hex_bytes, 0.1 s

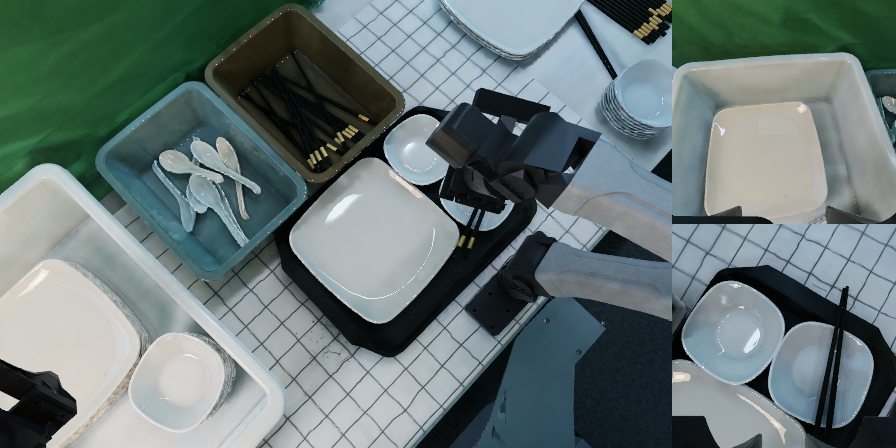R 199 662 221, 7 92 40, 96 4 -27, 37. L -339 524 -65, -51 67 55, 73 0 68, 73. Camera 778, 1 97 26, 100 -1 0

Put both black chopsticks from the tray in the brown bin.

80A8288077F67FE81A7CB800800800800800800022
